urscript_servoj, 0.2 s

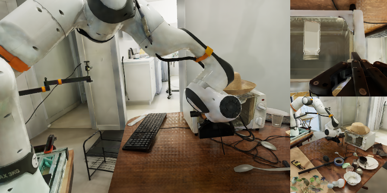R joints 26 53 -23 -94 105 111 -140, 689 271 138, 23 88 -43, -97 25 -1, 0. Camera 241 -475 489, 23 93 -28, 96 -26 -8
servoj([0.4533, 0.9311, -0.4055, -1.6455, 1.8395, 1.9333, -2.4438])
rq_move(255)

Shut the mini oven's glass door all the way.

servoj([0.4407, 1.0077, -0.3896, -1.5496, 1.8598, 1.9446, -2.4127])
